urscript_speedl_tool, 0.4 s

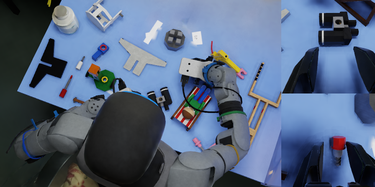R 162 988 310, -40 81 43, 22 -37 90, 30. L -2 965 188, 82 52 24, 29 -2 -96, 46. Camera 1008, 0 98 22, 100 0 0

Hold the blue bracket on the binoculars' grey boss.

speedl(in_tool([-0.001, 0.000, -0.059, 0.00, 0.00, 0.00]), a=5) # right
rq_move(158) # right
speedl(in_tool([0.056, -0.035, -0.019, -0.18, -0.33, -0.12]), a=5) # left
rq_move(115) # left
